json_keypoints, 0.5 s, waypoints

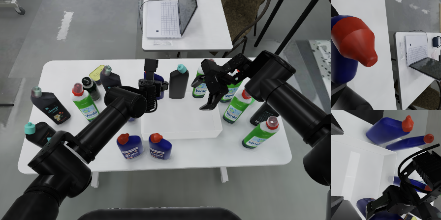R 543 -146 200, -14 64 -75, 98 21 0, 97. L 680 12 117, 75 -12 -65, -15 -99 1, 86. Camera 146 -7 851, 47 -3 -88, -2 -100 2
{"right": {"points": [559.3, -223.5, 290.3, 485.7, -158.7, 199.6, 600.4, -134.0, 200.1]}, "left": {"points": [590.1, 26.9, 195.6, 671.6, -40.5, 117.8, 687.8, 64.6, 116.5]}}

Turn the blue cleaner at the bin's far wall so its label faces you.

{"right": {"points": [559.4, -223.6, 290.2, 485.7, -158.9, 199.6, 600.3, -134.1, 199.9]}, "left": {"points": [590.7, 27.6, 193.7, 670.5, -45.3, 115.0, 689.2, 71.3, 114.5]}}
